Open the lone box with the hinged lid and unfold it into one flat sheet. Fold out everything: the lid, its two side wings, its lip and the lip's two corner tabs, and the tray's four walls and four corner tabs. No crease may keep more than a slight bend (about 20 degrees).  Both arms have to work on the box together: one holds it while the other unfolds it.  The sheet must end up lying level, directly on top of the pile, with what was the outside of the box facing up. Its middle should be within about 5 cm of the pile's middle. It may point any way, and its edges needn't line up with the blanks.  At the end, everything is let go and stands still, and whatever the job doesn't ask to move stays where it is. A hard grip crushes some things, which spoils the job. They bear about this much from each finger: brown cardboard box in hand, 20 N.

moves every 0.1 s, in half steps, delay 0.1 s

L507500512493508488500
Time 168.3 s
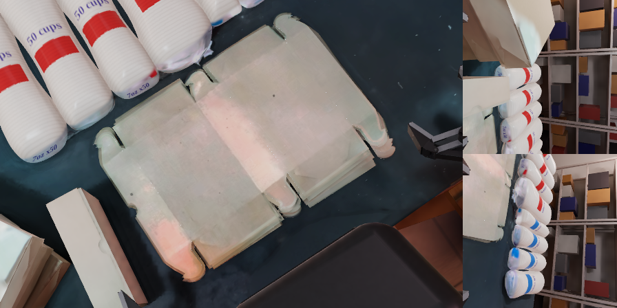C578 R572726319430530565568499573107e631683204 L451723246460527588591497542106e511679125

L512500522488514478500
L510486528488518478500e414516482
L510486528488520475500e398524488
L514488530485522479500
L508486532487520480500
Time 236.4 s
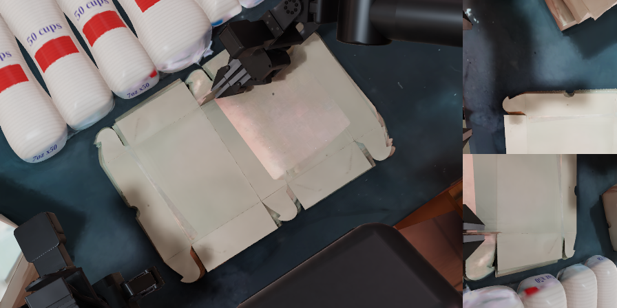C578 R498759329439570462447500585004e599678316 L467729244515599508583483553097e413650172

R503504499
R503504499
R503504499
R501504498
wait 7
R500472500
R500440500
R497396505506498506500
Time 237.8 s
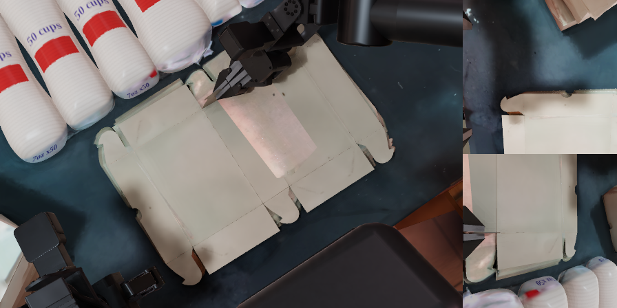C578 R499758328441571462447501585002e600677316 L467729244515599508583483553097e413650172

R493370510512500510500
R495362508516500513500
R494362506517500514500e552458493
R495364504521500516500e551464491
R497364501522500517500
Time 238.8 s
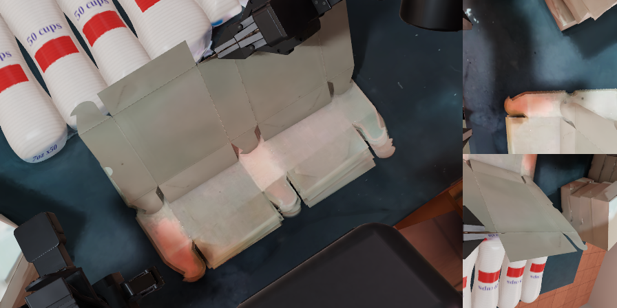C578 R500704327427566484450465579002e623657313 L467729244515599508583483553097e413650172

R505458496535498523500e540496471
R507484490531500522500e537504472
R507496490531500522500
R508504491530498520500
R508506491530498520500
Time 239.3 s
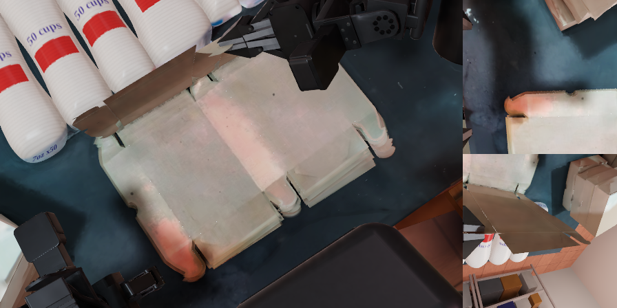C578 R501697326415553502460433563002e631656307 L467729244515599508583483553097e413650172

R507512490532500521500
R507518485530500520500
R518524464523498515500
R532526447518498512500
R527518455510498507500
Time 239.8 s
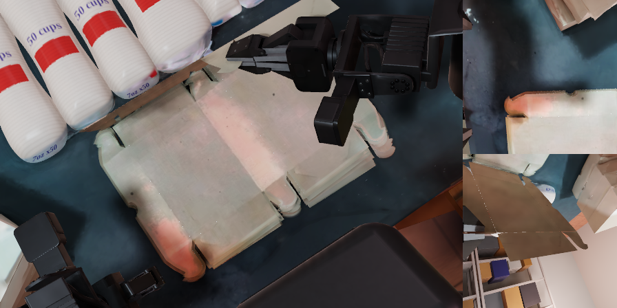C578 R504701322408535514473413542002e636656303 L467729244515599508583483553097e413650172

R524514459504500505500
R526510457507500507500
R532516447507498504500
R531516449507500504500
R531518449505500503500
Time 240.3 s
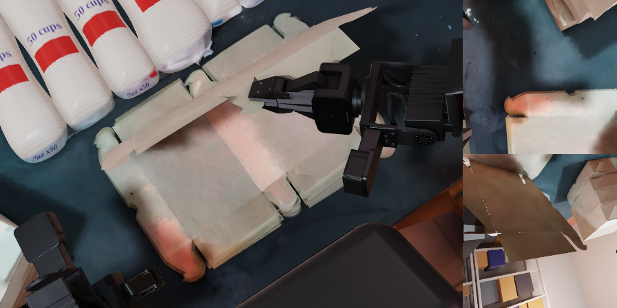C578 R511706311406530516478409535002e642654297 L467729244515599508583483553097e413650172

R531522449503500502500
R532522451503500502500
R531524449502500504500
R530528450
R530536450502500501500
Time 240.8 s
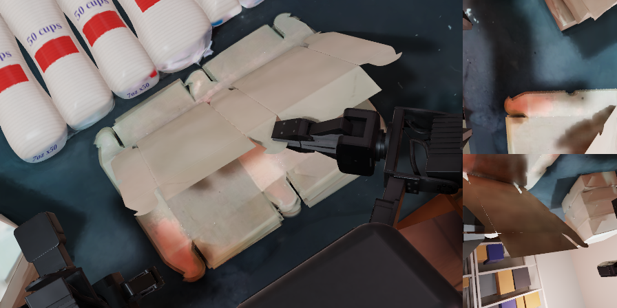C578 R519712298405526518480407531002e645653294 L467729244515599508583483553097e413650172

R529536452503500502500
R528538449
R525542454502498504500
R524544459504498505500
R523548460505500503500
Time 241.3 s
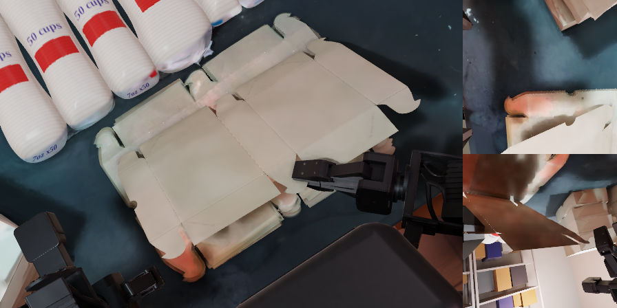C578 R527723286404522518483405526002e645658292 L467729244515599508583483553097e413650172

R522548459505500503500
R518550464
R515550469501500503500
R515550474505500503500e494544487
R514552471e495546482
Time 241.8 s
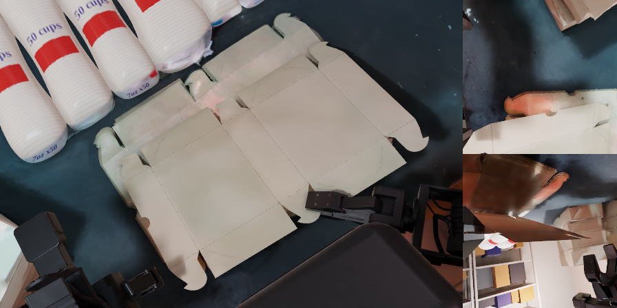C578 R532734278404519519485404523002e643666292 L467729244515599508583483553097e413650172

R510562480502500501500
R503568492502500504500
R497560501
R485550519
R477542532
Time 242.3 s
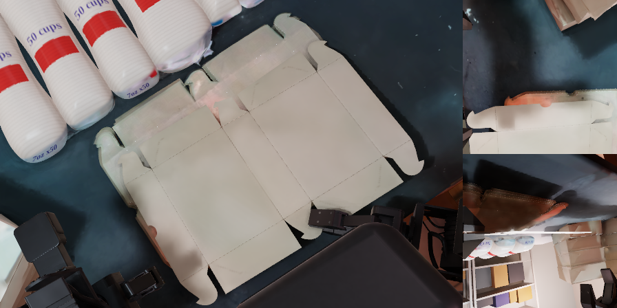C578 R534750275404518519486403521002e639678290 L467729244515599508583483553097e413650172

R473530542
R480512527
R481504526
R480506527
R480506530
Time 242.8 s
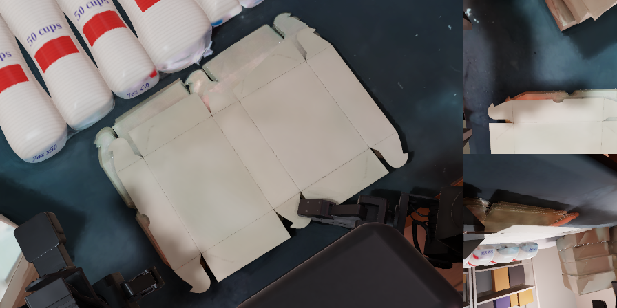C578 R531757280404518519486403521002e636682291 L467729244515599508583483553097e413650172

R486500522
R486498517
R485500519
R484500521
R487498520
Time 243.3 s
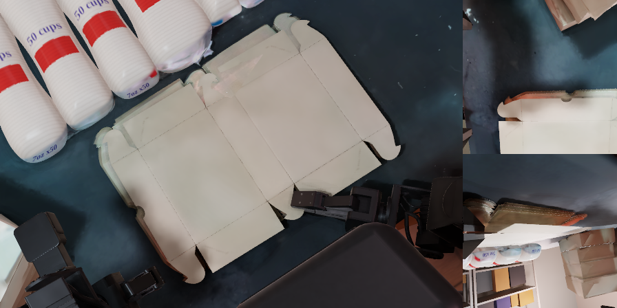C578 R528759284404518519486403521002e634684291 L467729244515599508583483553097e413650172

R486498517e498506496
R486498517e498506496
R490498515
R493496510
R493496507
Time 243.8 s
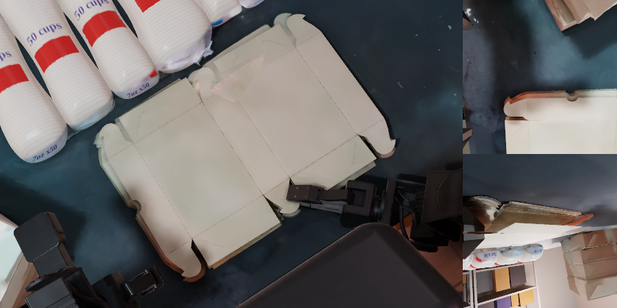C578 R527760286404518519486403521002e634685291 L467729244515599508583483553097e413650172

R493494507
R493494507
R495494508
R495494508
R496494507
R498496503
hold
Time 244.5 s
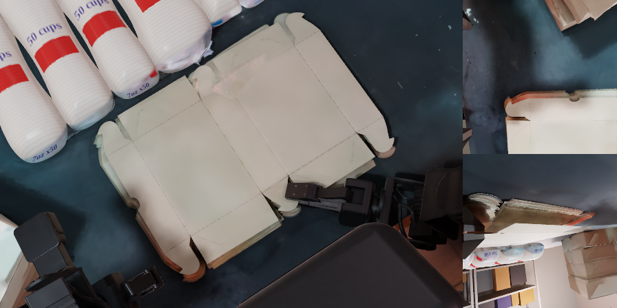C578 R526760287403517520487403521002e633685291 L467729244515599508583483553097e413650172

hold
hold
R500498500500500500510
R500498500500500500510
R500498500500500500507
R500498500
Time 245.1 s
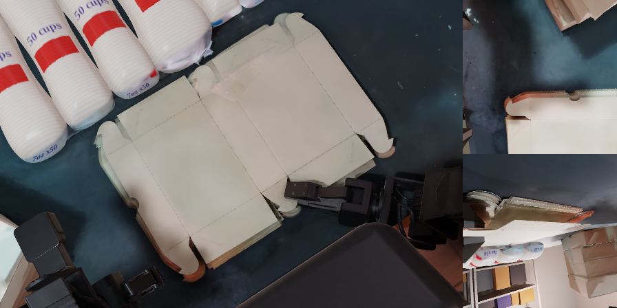C578 R526759287403517520487403521010e634685291 L467729244515599508583483553097e413650172

R525498483
R551498466
R542504468
R543504466
R552500460
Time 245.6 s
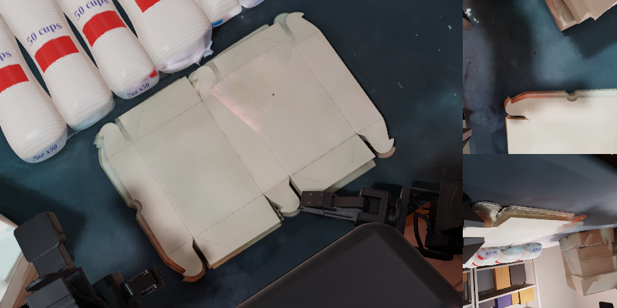C578 R533758282403516520488403520011e636682290 L467729244515599508583483553097e413650172

R543506466
R518498488502498482500
R502486504507496467500
R500476507508496462500
R496472509507496464500
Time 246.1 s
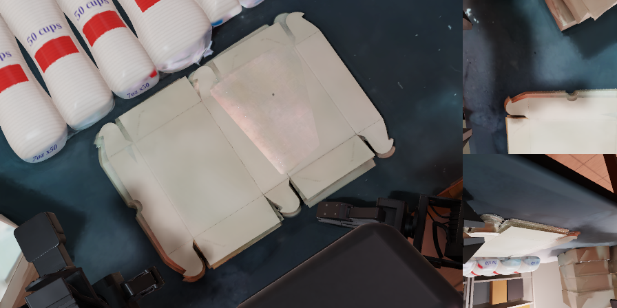C578 R539758279407532519471406517011e640676290 L467729244515599508583483553097e413650172

R496474509507494464500
R496474509507494464500
R476478530505498482500
R456480550
R464490541
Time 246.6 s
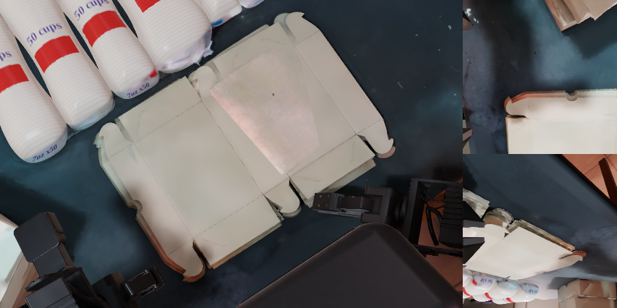C578 R536753283418555517447416512011e642668292 L467729244515599508583483553097e413650172

R477520521
R486552507
R491550503
R494534501e495528490
R504484498e514490490
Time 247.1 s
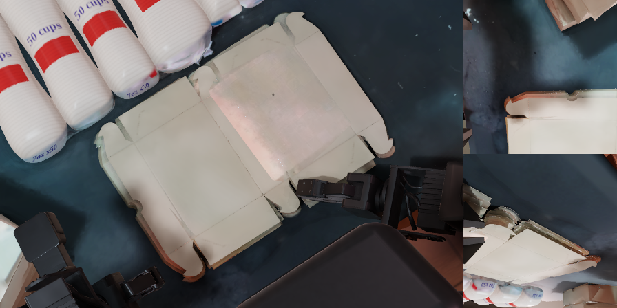C578 R531760288418554518447416511011e640672293 L467729244515599508583483553097e413650172

R513442494
R535428497
R551436502
R560444503
R560442503
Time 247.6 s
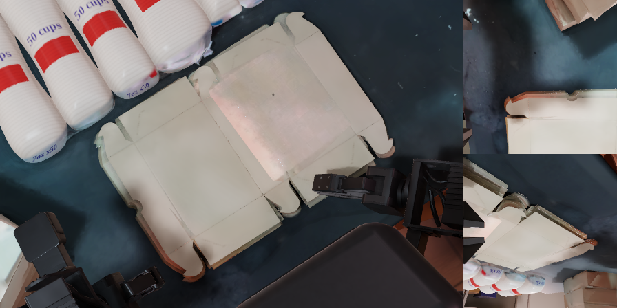C578 R538746288417553518448415511011e645661292 L467729244515599508583483553097e413650172

R538468501
R516492498
R503502495
R502502497
hold
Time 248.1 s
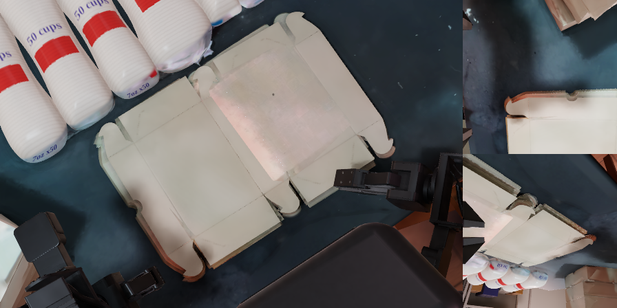C578 R544741288417554518448416511011e647649290 L467729244515599508583483553097e413650172

hold
hold
hold
hold
hold
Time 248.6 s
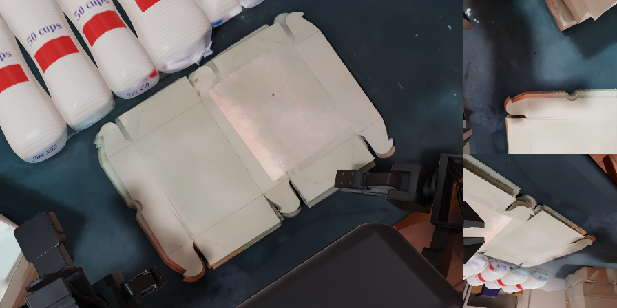C578 R544741288418554517447416511011e647649290 L467729244515599508583483553097e413650172

hold
hold
hold
hold
hold
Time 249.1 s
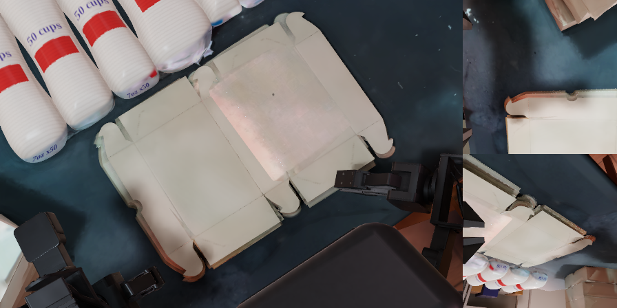C578 R544741288418554517447416511011e647649290 L467729244515599508583483553097e413650172

done
